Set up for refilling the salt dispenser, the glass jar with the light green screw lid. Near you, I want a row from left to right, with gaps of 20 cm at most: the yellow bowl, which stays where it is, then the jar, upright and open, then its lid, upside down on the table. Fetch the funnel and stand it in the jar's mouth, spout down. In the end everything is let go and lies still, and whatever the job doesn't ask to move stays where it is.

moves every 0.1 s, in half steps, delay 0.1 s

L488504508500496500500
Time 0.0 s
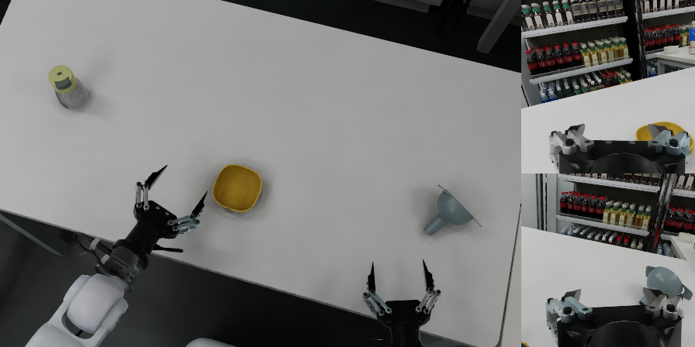C572 R565799307502527596599487502090e573780146 L468793345546528584584514448090e385771206

L474506517499494498500
L444512534499486496500
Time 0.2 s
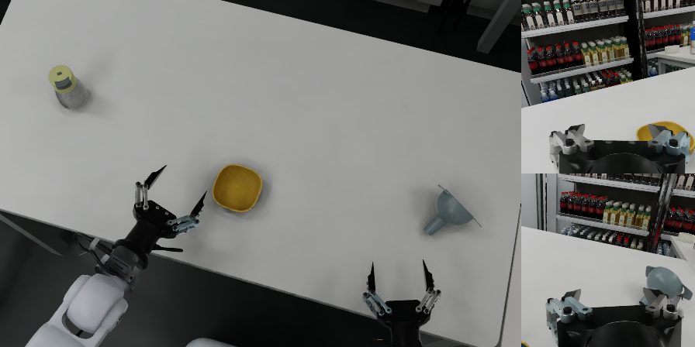C572 R565799307502527596599487502090e573780146 L467794345546528584585514449090e385771206

L423516547501480496500
L403522558501476496500
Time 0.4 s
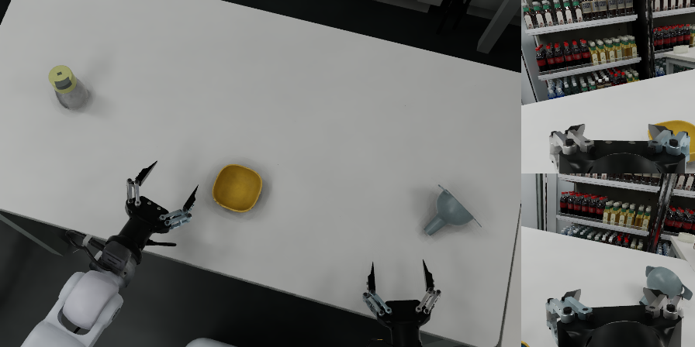C572 R565799307502527596599487502090e573780146 L461795349542528586588512454090e386772206

L392526563500472494500
L387526567500470494500
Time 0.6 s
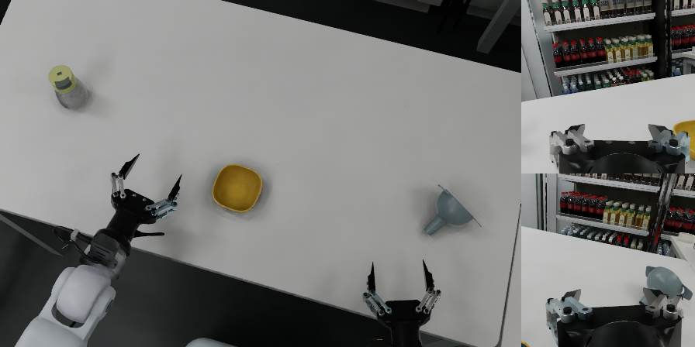C572 R565799307502527596599487502090e573780146 L451797355535527590592511461090e388774206

L390528564498472494500
L388526564500472494500
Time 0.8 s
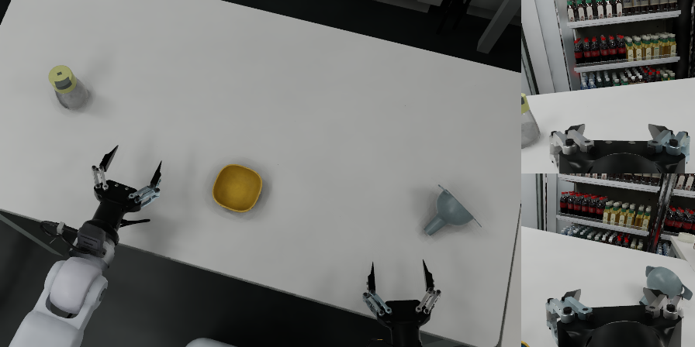C572 R565799307502527596599487502090e573780146 L440800361526527593595508471090e390776208

L386526565500472494500
L386528565500472492500
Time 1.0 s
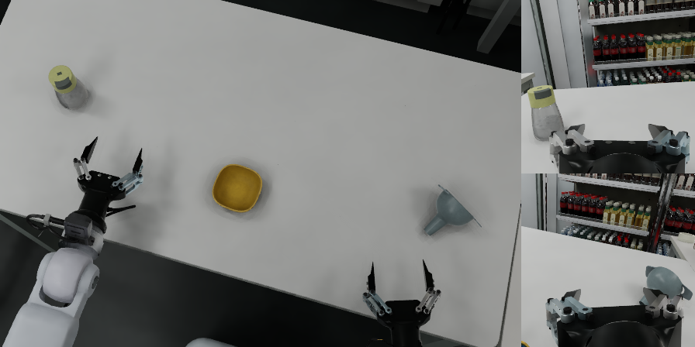C572 R565799307502527596599487502090e573780146 L429803368518526595598506480090e392779211

L386526565500472494500
L397526559498474494500
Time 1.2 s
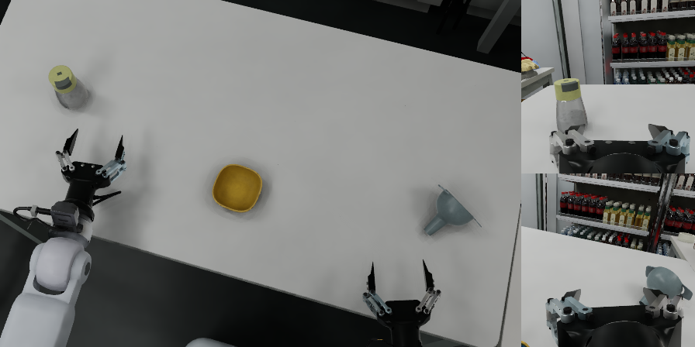C572 R565799307502527596599487502090e573780146 L418805374509526596599503489090e394781215

L407524552498476494500
L434516537501482496500
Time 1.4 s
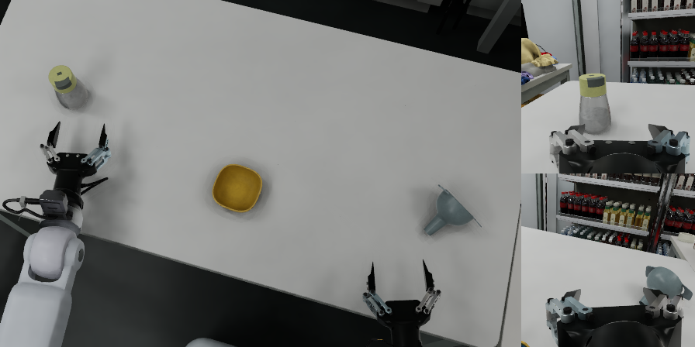C572 R565799307502527596599487502090e573780146 L408807380501526597600501498090e396783219

L455512524499488498500
L478506511
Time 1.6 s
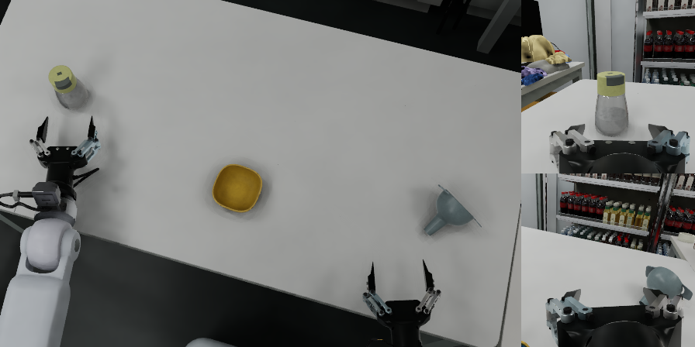C572 R565799307502527596599487502090e573780146 L403809383496526597600500504090e398784222

L491502505
L496500501
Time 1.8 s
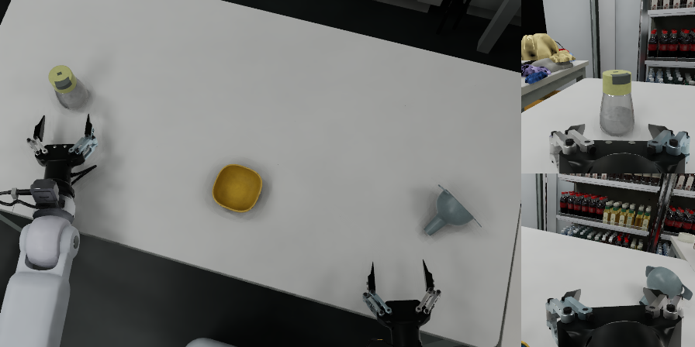C572 R565799307502527596599487502090e573780146 L401809384495526596600500505090e398785223

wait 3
L498502513
L500504525
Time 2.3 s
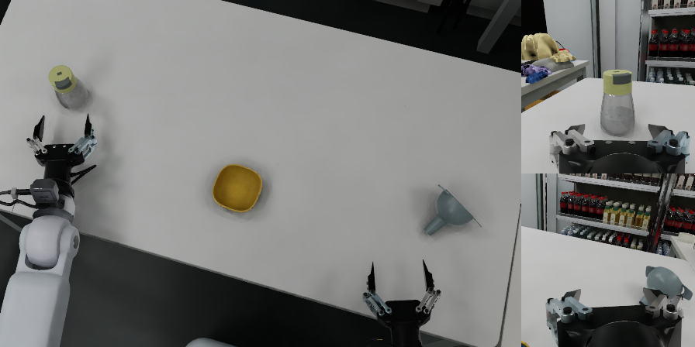C572 R565799307502527596599487502090e573780146 L401809385495526596600500505090e398785224

L504510545
L506514561
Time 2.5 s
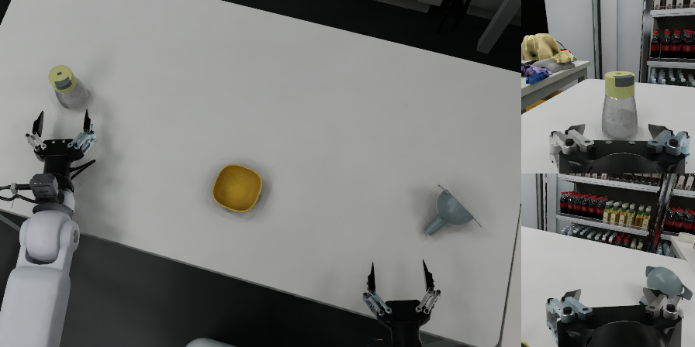C572 R565799307502527596599487502090e573780146 L400810388494526596600500506090e399785227

L505514561
L503516556
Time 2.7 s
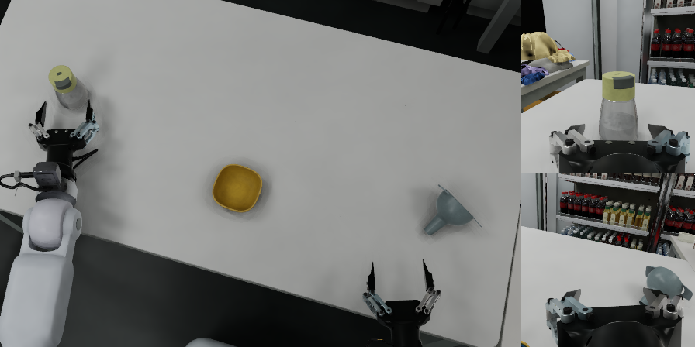C572 R565799307502527596599487502090e573780146 L401811394494526596600500506090e400786233

L503516537
L503510522
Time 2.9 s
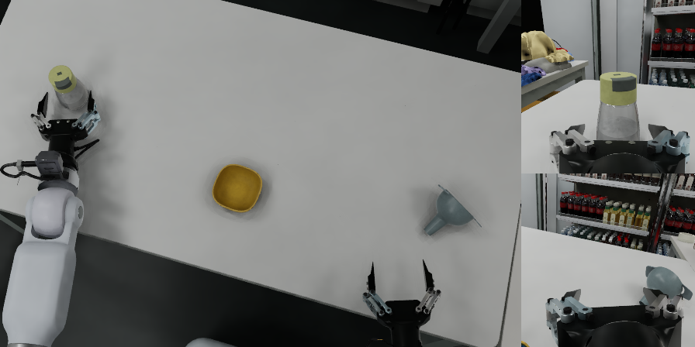C572 R565799307502527596599487502090e573780146 L401812399494526596600500506090e401786238

L503506510
L503502503
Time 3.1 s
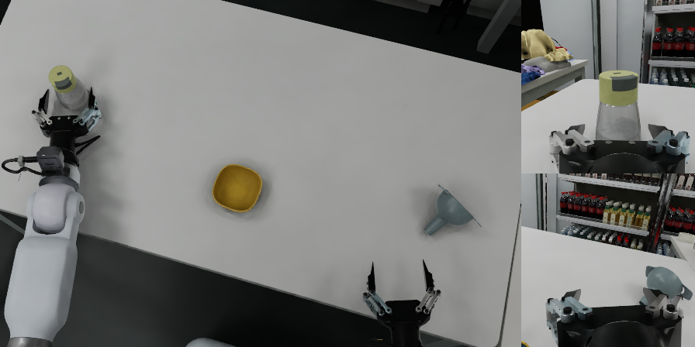C572 R565799307502527596599487502090e573780146 L401813401494526596600500506090e402786240

L504502501
L504502501
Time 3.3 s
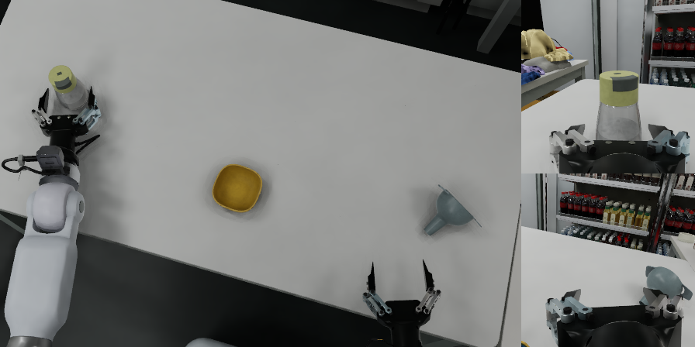C572 R565799307502527596599487502090e573780146 L401813401494526596600500506090e402786240

hold
hold
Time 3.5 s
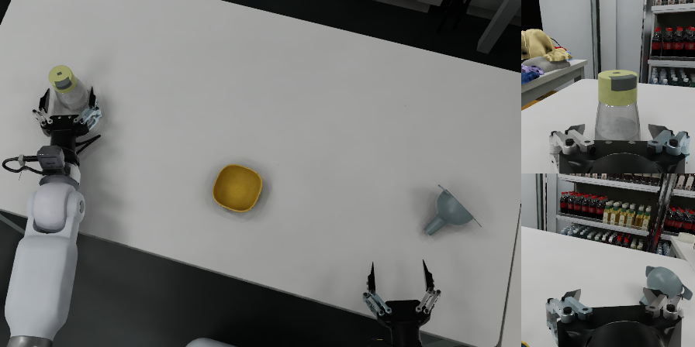C572 R565799307502527596599487502090e573780146 L401813401495526596600500506090e402786240

hold
R498496501502498493482 L500500500500500500460
R498492501505496488482 L500500500500500500460
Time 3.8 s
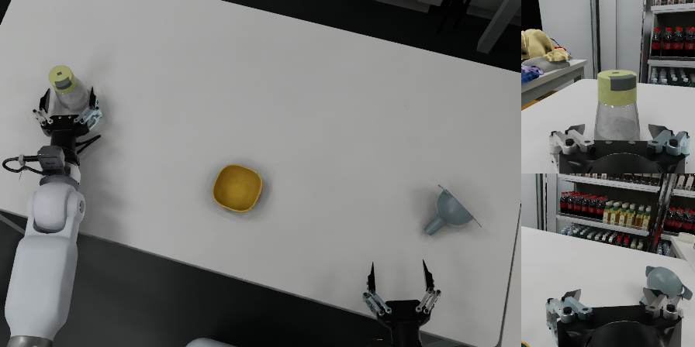C572 R565799307502526596599486502087e573780146 L401813401495526596600500506085e402786240

R494484502507492477487 L500500500500500500460
R492480500510490465500 L500500500500500500460
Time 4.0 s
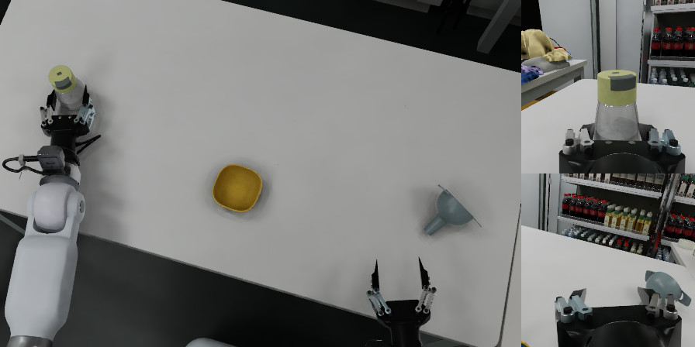C572 R564797307502524597598479503074e575780145 L401813401495526596600500506062e402786240

R488472502514488458500 L502490499500500500460
R486472502515486453500 L502478499500502500460
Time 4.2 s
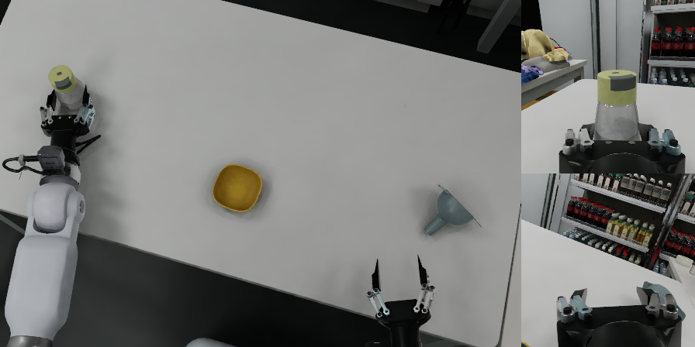C572 R564795307501519598594465506072e579778146 L401813401495527596600500505062e402786240

R487470504515486453500 L522458489502506499490
R489470504515486453500 L540442479502510499490
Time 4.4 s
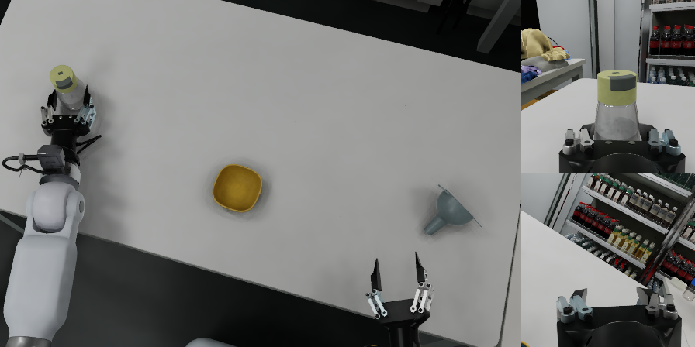C572 R562791307499514599586449508072e584777146 L402812401496527596600500504062e401785240

R489470504515486453500 L575442464502520499490
R488470502515486453500 L594446454504526499490
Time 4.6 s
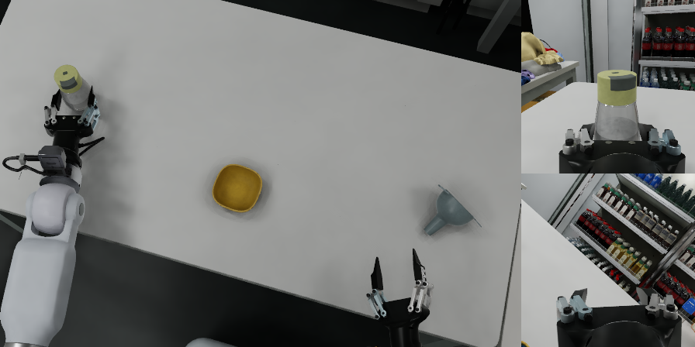C572 R561788308496509600575434509072e589775148 L408807398501528596600500499062e399785237

R486470502515484453500 L610456445502528499490
R487470504515484453500 L614458441502530499490
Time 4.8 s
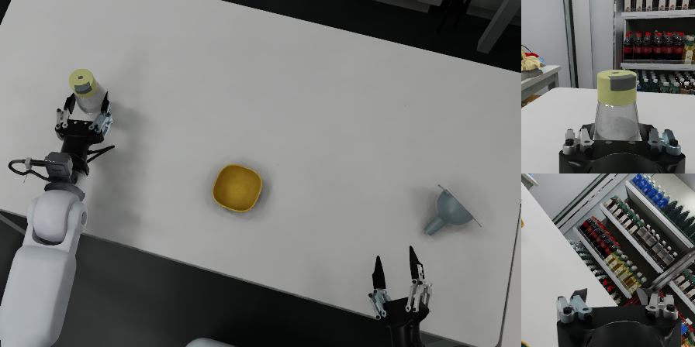C572 R560785308492504600562422508072e594773149 L418803393510527596599500490062e397783233

R489468504516486451500 L619458440502532499490
R489468504517486453500 L619462440502532499490
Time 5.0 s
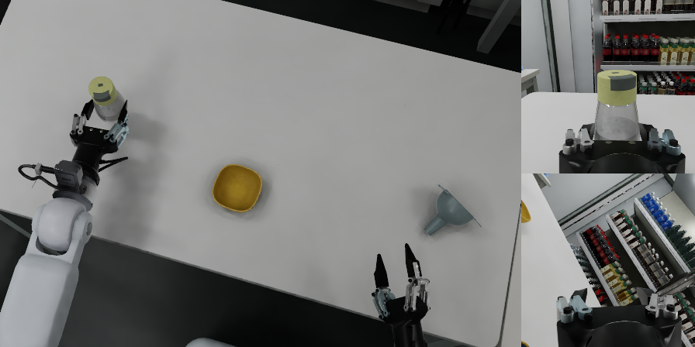C572 R559782308487500599546412507072e600770151 L429799387520527594598500479062e395782229

R489468504515486453500 L621462439502532499490
R488468502515486453500 L619462440502530499490
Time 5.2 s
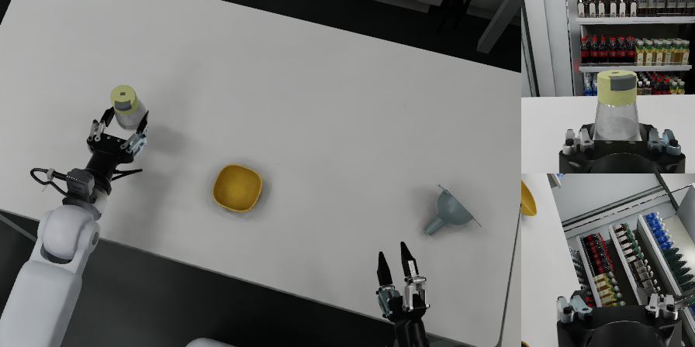C572 R558778309482497598530405503072e604767153 L441796381531527591595500468062e393781227

R486468502517488453500 L619462440502530499490
R485470505519490452500 L619462438502532499490
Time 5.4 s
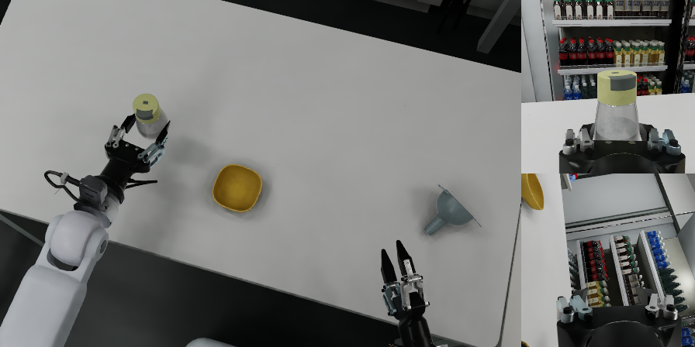C572 R556775309477496597513401499072e609765155 L453793375541527587591500458062e391779226

R484472509519494454500 L619462438502532499490
R483476512522496455500 L619462438499532498490
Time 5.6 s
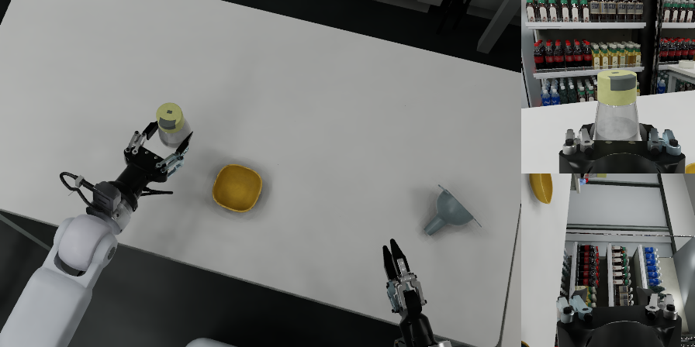C572 R555772309473493596495400492072e612763157 L465790369550527582585500448062e390778226

R479480513524500455500 L621460437501532497490
R480482517526502456500 L619458440504532499490
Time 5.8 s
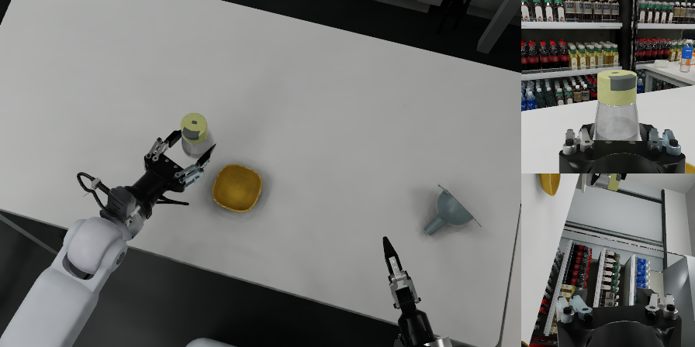C572 R553770310470490595478404483072e614763160 L477787362559527576579499438062e389778228

R478484515524502457500 L619462440502532499490
R480484517524504457500 L618460440502530499490
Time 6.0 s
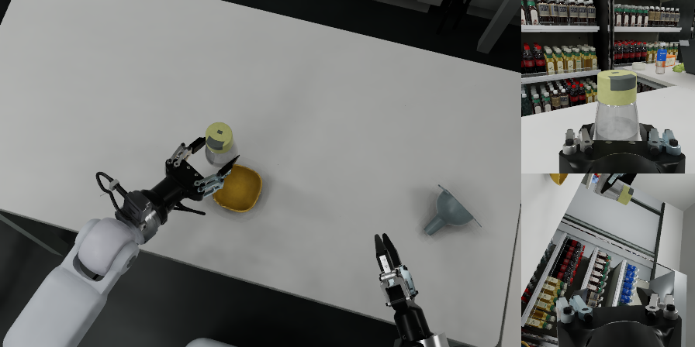C572 R551768312469486594462411474072e614764162 L489784356568527568571499430062e389777231

R480482517524504457500 L619460438502532499490
R480484517524502457500 L621460437501532497490e507496563
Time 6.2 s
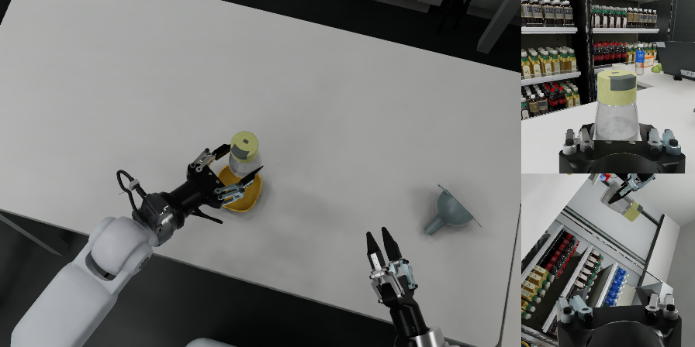C572 R549766313468483593447422467072e614765165 L501781350575527561563500422062e390778235

R480484517526502456500 L617460438501530497490e513496569
R482484516526504456500 L618462436502532499490
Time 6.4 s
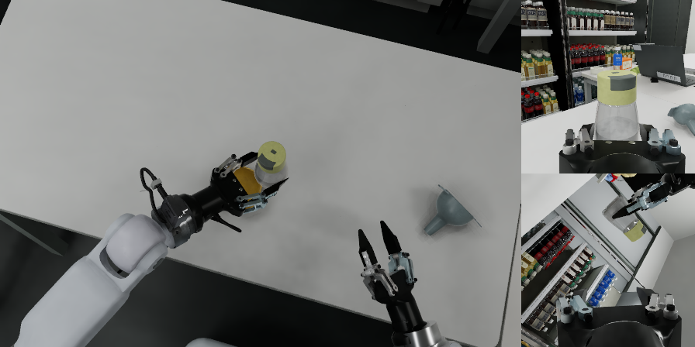C572 R546764315465479591435435460072e614767168 L513778344581527552554499416062e391778242

R480484517525504459500 L611462440501530497490
R480482517525502459500 L601464447501526497490
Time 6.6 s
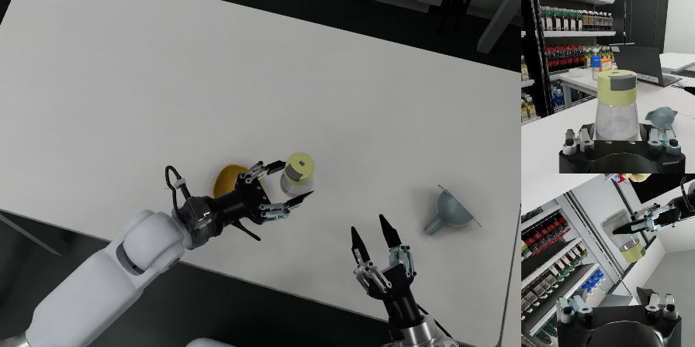C572 R544762316463477590425451456072e614768170 L525775337586527543544499410062e394778248

R480482517524502457500 L572476463500520500490e521494554
R483482518526504456500 L547482477499512498490e508486546
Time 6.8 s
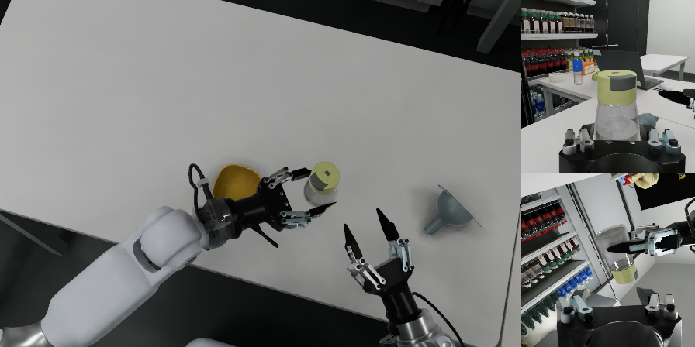C572 R542760318459475588418468453072e614769173 L534772332590527535536499407062e398779253

R478482524522502464500 L521492493
R476484531516502472500 L507496496
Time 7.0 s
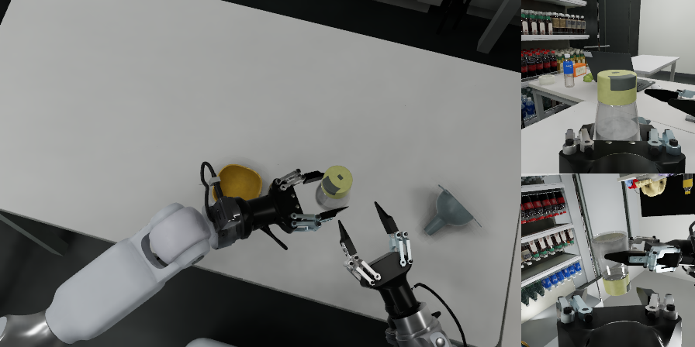C572 R540758320456473586414486451072e614770176 L538771330591527532533499406062e398778257

R475482539509502482500 L500494500
R474482546506500492500 L501494502e486480517
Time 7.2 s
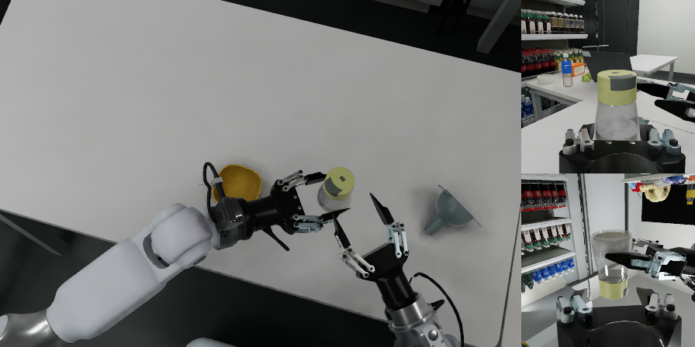C572 R537757323454473585413497452072e613772180 L538771330591527531533499406062e398777258

R478482543 L501494502e481476521
R480488538
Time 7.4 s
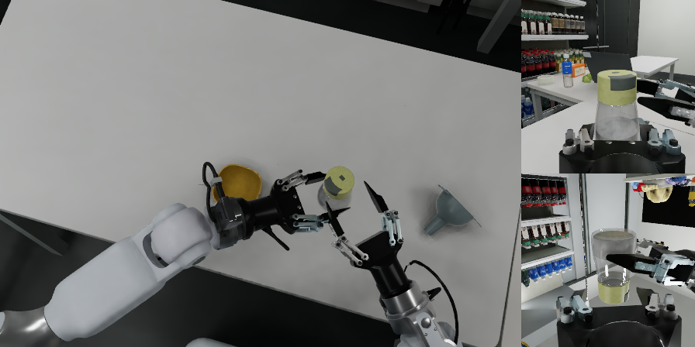C572 R535755328454473584412499452072e611775185 L538771330591526532533499406062e397776259

R484492524
R490496516
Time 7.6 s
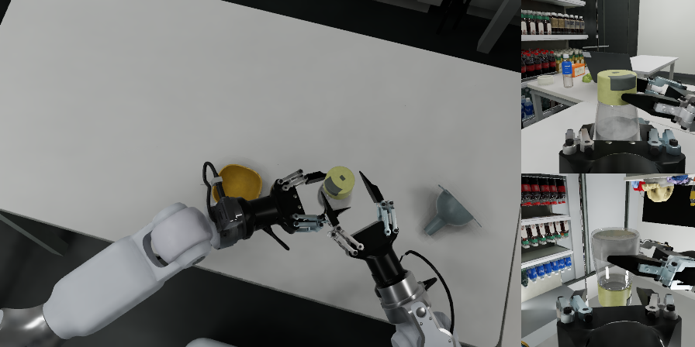C572 R533754331453472584413500451072e609777188 L538770330591526532533499406062e396775260

R496500508 Le486480515
Le488482514
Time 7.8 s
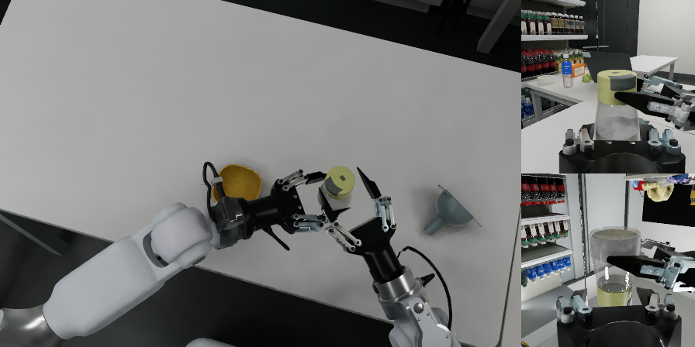C572 R532753332453472584413500451072e609777190 L538770330591526532533499406062e396775260

hold
hold
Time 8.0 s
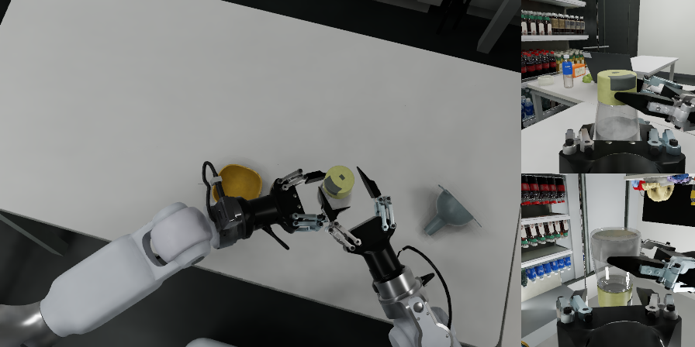C572 R532753332453472584413500451072e608777190 L538770330591526532533499406062e395774261

hold
R500500500500500500460
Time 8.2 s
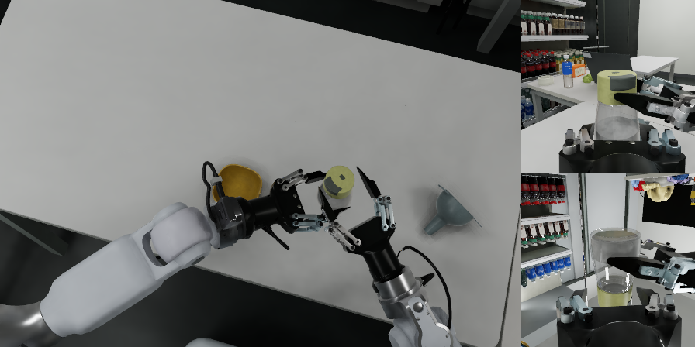C572 R532753332453472584413500451072e608777190 L538770330591526532533499406062e395774261

R500500500500500500460
R500500500500500500460
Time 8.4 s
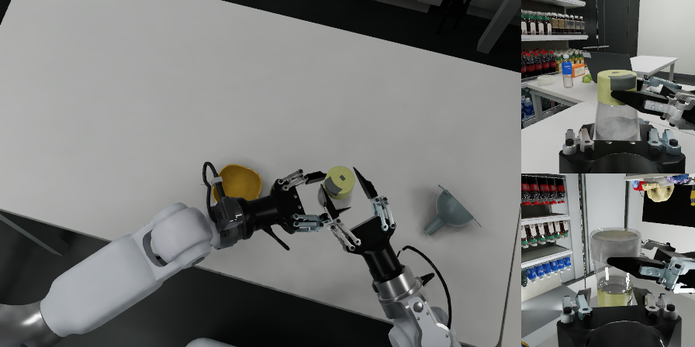C572 R532753332453472584413500451054e608777190 L538770330591526532533499406062e395773261

R501500502500500500460
R500500500500500500460
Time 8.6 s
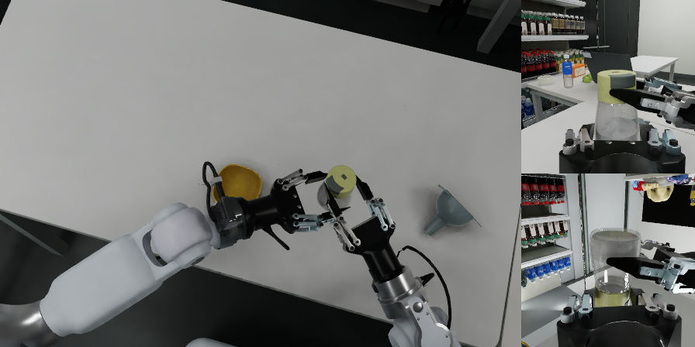C572 R532753332453472584413500451048e608777190 L538770330591526532533499406062e395773261

R500500500500500500460
hold
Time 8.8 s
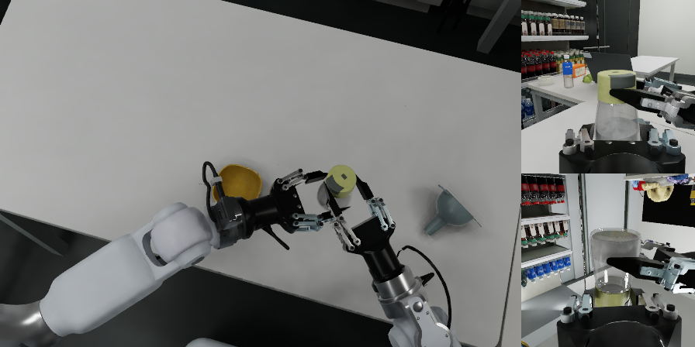C572 R532753332453472584413500451048e609777190 L538770331591526532533499406062e395773262

hold
R500500500500492500490 L501500497500512500490
R497500499500482500490 L501500496500522500490
R500500500500474500490 L503500495500530500490
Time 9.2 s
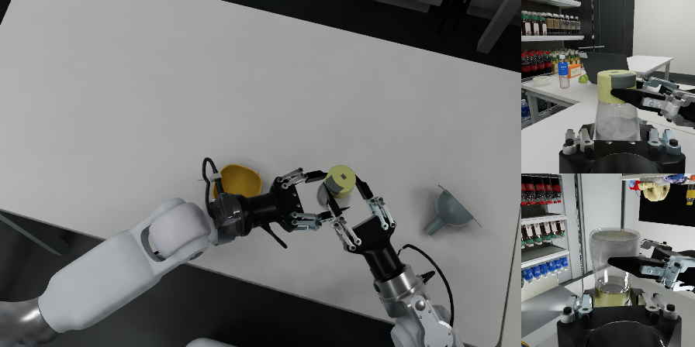C572 R532753332450472582415499448048e609777191 L538770330593526527528499404062e394772263

R500502500499468498490 L503502495500534500490
R500502500499464498490 L503502495502538499490e510468553
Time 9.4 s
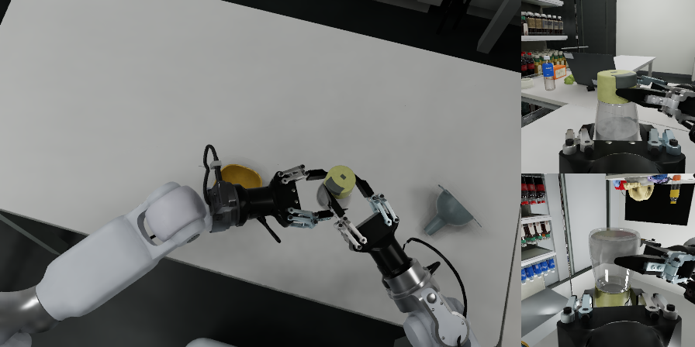C572 R531753332441472576421499439048e612774193 L538770329595526516517499401062e394769267

R501502502500464500490 L500502494500542500490e522472558
R501504504500464500490 L500504494499544503490
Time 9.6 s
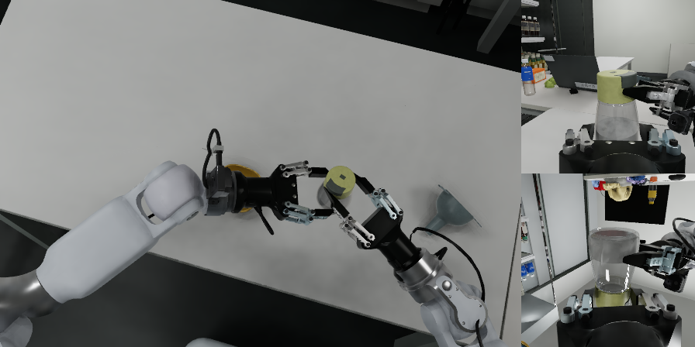C572 R531753331431472567431500428048e614772197 L538770329597526502502500400062e396766273

R502502506499464498490 L501504497500542500490
R504502507499466498490 L502504499500538500490
